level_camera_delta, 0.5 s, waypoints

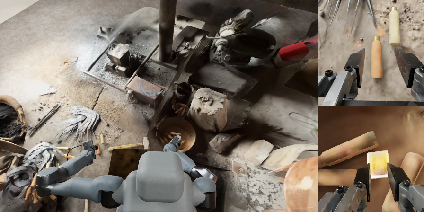R 211 1548 603, 35 74 57, 85 0 -52, 23. L -539 1464 511, -19 81 55, 95 0 32, 40. Camera 1614, 1 85 53, 100 -2 0

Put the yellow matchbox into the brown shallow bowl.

R498520502500500500525 L500500500500500500501
